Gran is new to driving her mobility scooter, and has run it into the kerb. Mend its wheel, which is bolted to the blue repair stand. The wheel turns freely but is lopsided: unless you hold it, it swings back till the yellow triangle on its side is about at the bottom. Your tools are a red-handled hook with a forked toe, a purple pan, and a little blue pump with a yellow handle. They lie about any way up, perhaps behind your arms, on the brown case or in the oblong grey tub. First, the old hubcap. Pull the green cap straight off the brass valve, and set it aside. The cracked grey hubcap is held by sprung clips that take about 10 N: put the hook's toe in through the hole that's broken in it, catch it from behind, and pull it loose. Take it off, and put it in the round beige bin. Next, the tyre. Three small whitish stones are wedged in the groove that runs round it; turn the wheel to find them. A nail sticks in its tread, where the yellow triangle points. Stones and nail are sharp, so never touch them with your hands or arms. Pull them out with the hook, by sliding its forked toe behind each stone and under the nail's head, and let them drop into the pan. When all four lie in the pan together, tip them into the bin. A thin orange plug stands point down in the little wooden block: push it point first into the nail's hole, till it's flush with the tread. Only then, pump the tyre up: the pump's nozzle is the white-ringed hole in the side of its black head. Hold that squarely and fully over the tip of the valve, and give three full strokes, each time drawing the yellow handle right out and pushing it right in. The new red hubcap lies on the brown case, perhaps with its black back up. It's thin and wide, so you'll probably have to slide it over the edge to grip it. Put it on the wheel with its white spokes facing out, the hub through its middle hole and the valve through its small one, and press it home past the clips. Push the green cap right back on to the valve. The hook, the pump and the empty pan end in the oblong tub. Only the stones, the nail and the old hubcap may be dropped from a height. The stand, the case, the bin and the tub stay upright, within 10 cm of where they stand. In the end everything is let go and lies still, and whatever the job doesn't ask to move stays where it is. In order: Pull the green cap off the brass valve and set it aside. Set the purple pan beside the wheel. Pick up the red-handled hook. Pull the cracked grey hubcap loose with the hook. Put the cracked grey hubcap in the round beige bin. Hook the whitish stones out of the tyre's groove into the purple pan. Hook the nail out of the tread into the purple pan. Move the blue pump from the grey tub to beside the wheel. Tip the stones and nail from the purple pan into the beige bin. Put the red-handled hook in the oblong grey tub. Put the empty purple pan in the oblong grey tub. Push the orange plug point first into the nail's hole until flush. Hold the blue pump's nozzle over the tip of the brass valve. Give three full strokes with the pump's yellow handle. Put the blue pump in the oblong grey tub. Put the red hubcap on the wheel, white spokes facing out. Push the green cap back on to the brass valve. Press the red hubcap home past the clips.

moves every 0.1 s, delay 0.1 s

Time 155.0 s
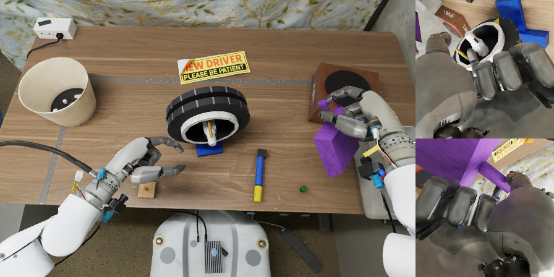C566 R563630322443569544435494424015e602638194 L479654299583555504484517597033e375604193

R522511503502509494490 L474521495501499510500
R527515504501511493490 L471525493501499512500e502496480
R514512502500506496490 L481518494500499507500e504504481
R516511501500506496490e494504496 L480516496500498506500
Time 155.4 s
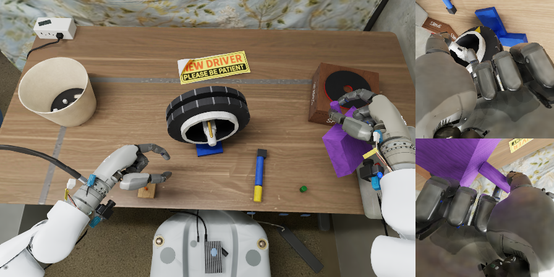C566 R571633324453571552427502432015e601638193 L471661297576565506481513597033e375603188

R525512502500509494490e492505497 L475520495501498510500
R528516502500510494490 L470525493500498512500
R515512501500506497490 L481517495500499507500
R519512501499507497490 L480517495500499507500e503501488
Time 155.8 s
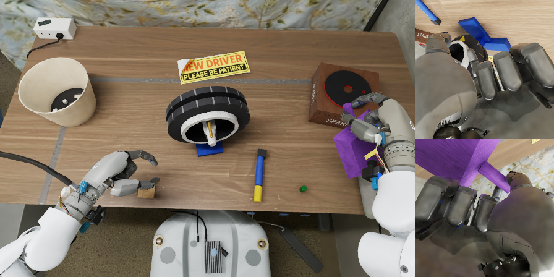C566 R581637325467574558419509442015e600639192 L461668295566575508478509597033e375601183

R528513501498510496490 L475521494501499510500e503500487
R533514502498511494490 L470525494501497511500
R519509502499507496490e493506506 L481517495500498507500
R519510501497507497490e494506510 L483518495500499506500
